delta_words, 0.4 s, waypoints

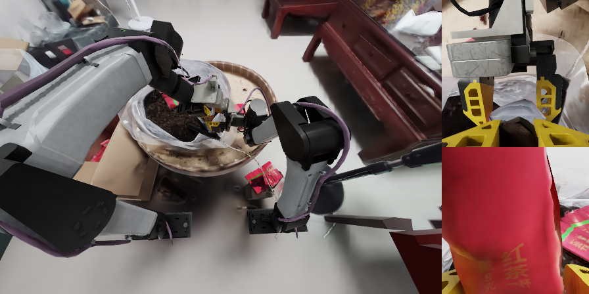R -35 426 334, -99 -2 13, 14 -21 97, 56. L -35 341 298, 58 79 18, -14 31 -94, 20. Camera 981, 2 91 42, 100 -2 0

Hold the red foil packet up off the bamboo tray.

R right 1 up 1 tipaway 0 close 5 L left 1 up 1 tipaway 1 close 1
